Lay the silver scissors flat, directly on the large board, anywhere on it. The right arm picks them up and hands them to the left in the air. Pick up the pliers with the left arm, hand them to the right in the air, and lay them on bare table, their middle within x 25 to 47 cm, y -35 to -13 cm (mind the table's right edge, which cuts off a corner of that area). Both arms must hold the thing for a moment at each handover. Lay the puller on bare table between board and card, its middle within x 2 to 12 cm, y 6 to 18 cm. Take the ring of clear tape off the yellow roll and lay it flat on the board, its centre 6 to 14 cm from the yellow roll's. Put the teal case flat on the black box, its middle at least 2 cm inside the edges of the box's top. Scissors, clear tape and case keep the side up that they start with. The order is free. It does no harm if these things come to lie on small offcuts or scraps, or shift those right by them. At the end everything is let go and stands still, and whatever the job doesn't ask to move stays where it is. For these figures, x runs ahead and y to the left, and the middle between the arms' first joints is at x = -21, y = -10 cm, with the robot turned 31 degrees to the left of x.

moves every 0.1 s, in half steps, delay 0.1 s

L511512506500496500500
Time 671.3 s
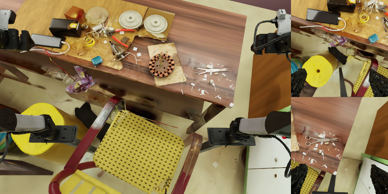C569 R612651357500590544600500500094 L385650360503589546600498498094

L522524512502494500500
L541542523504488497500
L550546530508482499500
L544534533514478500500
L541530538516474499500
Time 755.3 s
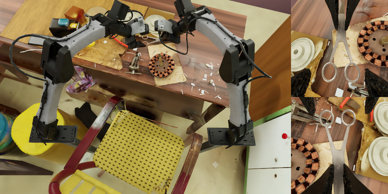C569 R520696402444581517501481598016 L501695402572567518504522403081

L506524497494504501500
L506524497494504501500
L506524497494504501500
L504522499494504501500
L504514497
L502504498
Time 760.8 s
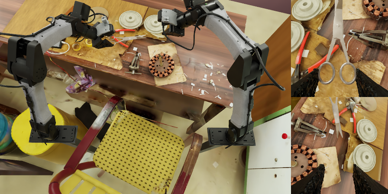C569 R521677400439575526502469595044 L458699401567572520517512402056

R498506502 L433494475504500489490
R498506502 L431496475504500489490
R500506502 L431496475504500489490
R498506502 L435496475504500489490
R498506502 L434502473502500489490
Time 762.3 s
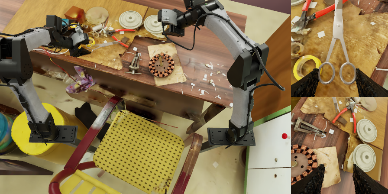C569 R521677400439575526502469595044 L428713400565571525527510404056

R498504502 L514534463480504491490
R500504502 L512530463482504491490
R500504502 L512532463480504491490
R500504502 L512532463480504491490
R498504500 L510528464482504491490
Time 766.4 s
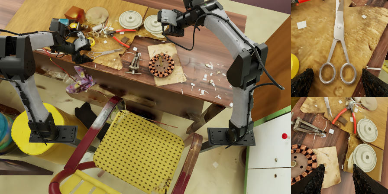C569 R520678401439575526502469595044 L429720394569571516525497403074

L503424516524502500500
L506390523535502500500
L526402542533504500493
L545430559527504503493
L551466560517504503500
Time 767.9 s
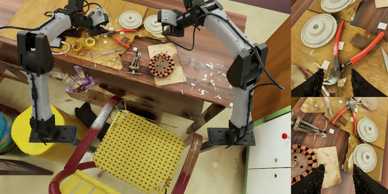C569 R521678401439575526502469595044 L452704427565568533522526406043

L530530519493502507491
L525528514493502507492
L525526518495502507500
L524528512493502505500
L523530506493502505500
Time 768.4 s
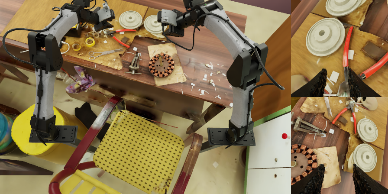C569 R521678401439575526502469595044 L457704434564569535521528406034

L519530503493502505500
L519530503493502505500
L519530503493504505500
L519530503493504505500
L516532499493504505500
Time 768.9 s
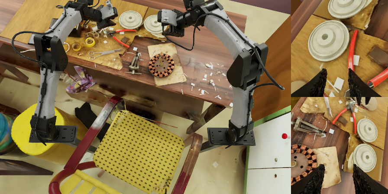C569 R521678400439575526502469595044 L460704437563569535521529406034

L511532492493502505500
L508532488492502503500
L508530488492502503500
L508530488492502503500
L508528488492504503500
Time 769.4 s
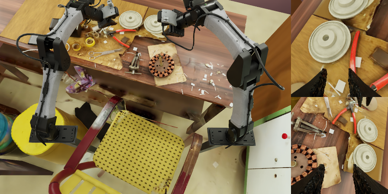C569 R521678400439575526502469595044 L461704438563570535521528406034

L508528488492504503500
L507526491494504503500
L505518493
L502504498
hold
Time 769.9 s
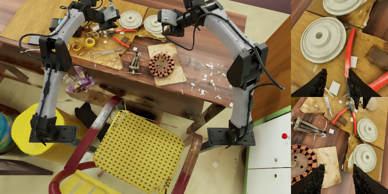C569 R521678400439575526502469595044 L462708436562572531519524405034

L498496502
hold
hold
hold
L504512499498496500500
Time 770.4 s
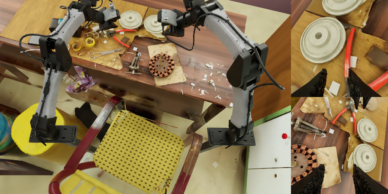C569 R521678400439575526502469595044 L462708436562572531519525405034

L510524498494492499500
L510538496490492500500
L510546496490492500500
L506548499492494501500
L502544500492494501500
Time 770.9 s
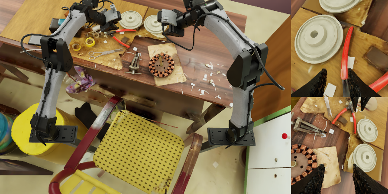C569 R521678400439575526502469595044 L463711435561573529520522404034

L502538502494494501500
L502534502494494499500
L504530501496496499500
L504528501
L504526501496496499500
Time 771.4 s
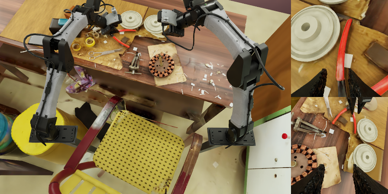C569 R521678400439575526502469595044 L463717435560575527520519404034

L504522501
L505518503
L505510503
L505506505
L505506503
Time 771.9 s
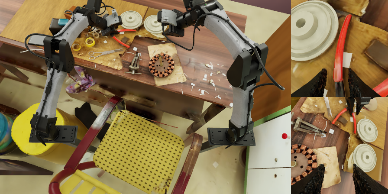C569 R521678400439575526502469595044 L463719434560576526520517404034

L505506503
L503504504
L503504504
L500504502
hold
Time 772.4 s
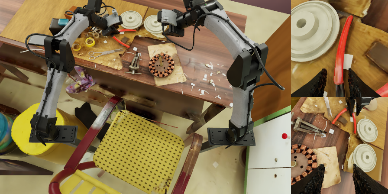C569 R521678400439575526502469595044 L463719435560575527522517404034

hold
hold
L498502498500500502466
L498502498500500502466
L498502500500500502487
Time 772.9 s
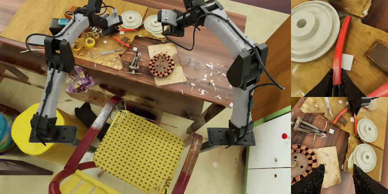C569 R521678400439575526502469595044 L463719435560575527522517404013

L498502498500500500488
L498502498500500500488
L498502498500500500488
L497502496
L497502496
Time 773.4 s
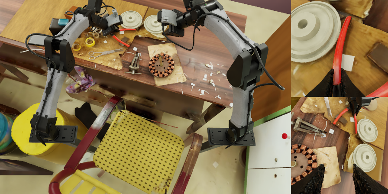C569 R521678400439575526502469595044 L464719435560575528522518404012

L497504496
L497502496
L497502496
L497502496
L497502496
L497502496
R482502501497506505500 L497486496502500502490
R462502501495510509500 L498470498504500499490
R433506501492518514500 L498444500508500499490
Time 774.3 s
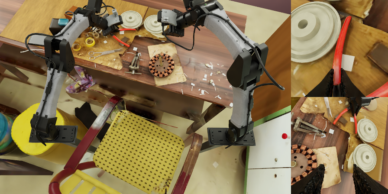C569 R520678401439575526503469595044 L464719435561574528523518404012

R411508499489526516500 L498418502512500498490
R409514504487528517500 L499400504516500497490
R411522511485534517500 L502378502519500495490
R412532521483538517500 L508356499521498494490
R438538529486532513500 L511360502521500492490
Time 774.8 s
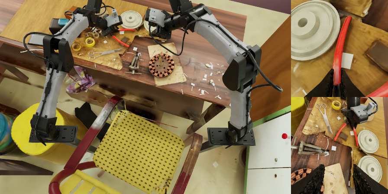C569 R505675397434569529515474595044 L463718434559575528523518404012

R438536529488530512500 L515352505525500490490
R430528530488532514500 L522364488517494491490
R418522530489534516500 L524372476511490492490
R411524526489532516500 L530372473511488492490
R433528522490526514500 L530376485514490489490
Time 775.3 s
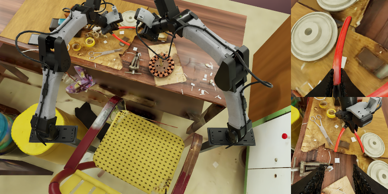C569 R492677397433566534531484594044 L465710430558576530525519405012

R462526525493520509500 L524384488514488489490
R483522529497516505500 L518394489512488490490
R489522528498514502500 L516400487511488492490
R490524526500510500500 L519398491511490492490
R490526526500510500500 L519396493512490490490
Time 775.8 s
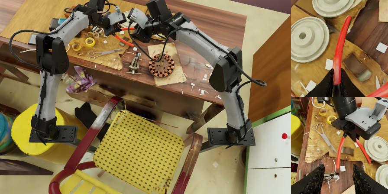C569 R486677397432564535537489592044 L468706425555578531530516406012

R490526526500508500500 L515400493512492490490
R492524522500508500500 L511402492512492490490
R496516513 L511402496512492490490
R499502506 L513402496512492490490
R499492504 L514402500514494489490
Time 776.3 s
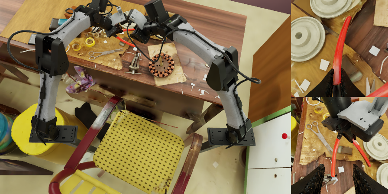C569 R485682400434565538541489591044 L470705422553579531534513407012

R500494500 L510404500517496491490
L507406505517498491490
L505408507517498491490
L506408509516498489490
L506406509516498489490
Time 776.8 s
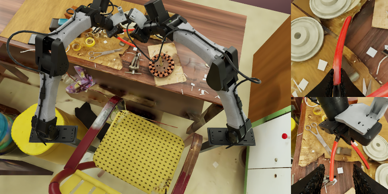C569 R485681400434564539542489590044 L471704421552579531535513407012

L506412509516500489490
L505428507515500491490
L505454507509500494490
L505482507505500495490
L505500505
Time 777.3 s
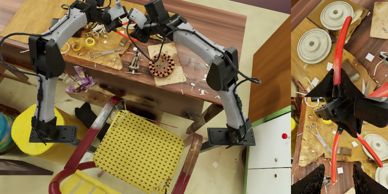C569 R485681400434564539542489590044 L471692421555575537537518409012

L504506501
L502508502
L502508500
L502510498
L502510498
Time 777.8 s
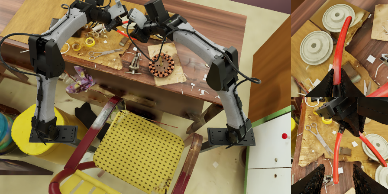C569 R485681400434564539542489590044 L472691422556574538537519409012

L502510498
L501512496
L499510496
L499510496
L499512496
L500512498
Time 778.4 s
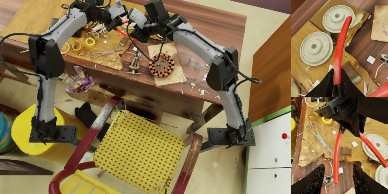C569 R485681400434564539542489590044 L472691422556573538537519409012

L500510498
L500506500
L500506500
L500506500
R498516500498498498500 L500506500
R494532501495498497500 L500506500
R490546502495498495500 L500506500
R489556504493498493500 L500506500
R489564504490498492500 L500506500
R487568504490496492500 L500506500
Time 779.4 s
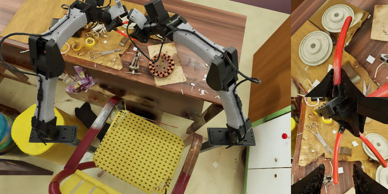C569 R485682400434565538541489590044 L472692422556573538537519409012

R488562502490496492500 L500506500
R490552500493496493500 L500506500
R489548498493496493500 L500504500
R489548496493496493500 L500504500
R489554496493496493500 L500504500
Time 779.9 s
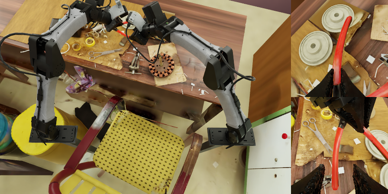C569 R484688401435567537541490591044 L472692422556573538537519409012

R489550496493496493500 L500504500
R491544495493496493500
R491540495493496493500
R491536495493496495500
R493536493493496495500
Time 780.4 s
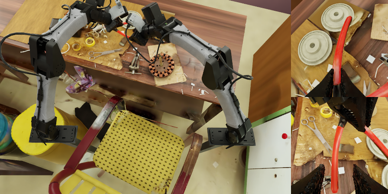C569 R484689402436567536541490591044 L472692422556574538537518409012

R493538493493496493500
R494534491493496495500
R494524491495496495500
R496510490
R497500494
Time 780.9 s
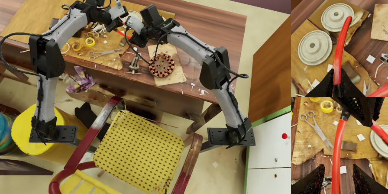C569 R483694401437570534540492591044 L472692422556574538537518409012

hold
hold
hold
R498498500500500502460
R500498500500500502460
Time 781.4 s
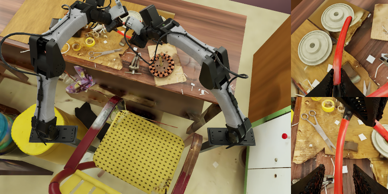C569 R483694401437570533539492591034 L472692422556574538537518409012

R500500500500500502477
R500500500500500502489
R500500500500500502489
R500500500500500502489
hold
hold
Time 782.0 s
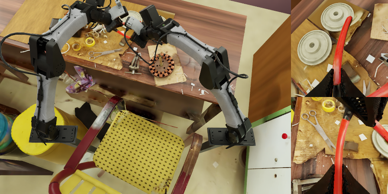C569 R483694401437570533539492592012 L472693422556574537537518409012

R500496502 L500494502
R500494502 L500492502
R502494502 L500492500
R502494502 L500492500
R502494502 L500492500
